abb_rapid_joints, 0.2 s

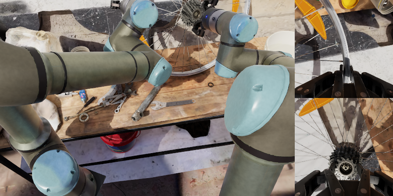R joints 102 -62 97 -186 -67 -74, 719 83 290, 72 54 -44, -59 13 -80, 61. L joints 61 -87 118 -161 -36 -29, 634 352 328, 71 54 -45, -48 84 24, 18. Camera -96 -3 844, 54 19 -82, 34 -94 0
T_ROB_R: MoveAbsJ [101.5,-62.4,96.9,-186.5,-67.3,-73.9], vmax, fine, tool0;
T_ROB_R: g_MoveTo 61.0;
T_ROB_L: MoveAbsJ [60.9,-87.4,118.3,-160.6,-35.6,-29.1], vmax, fine, tool0;
T_ROB_L: g_MoveTo 18.4;

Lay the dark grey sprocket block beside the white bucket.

T_ROB_R: MoveAbsJ [101.5,-62.9,97.3,-186.7,-67.6,-75.7], vmax, fine, tool0;
T_ROB_R: g_MoveTo 20.5;
T_ROB_L: g_MoveTo 0.0;
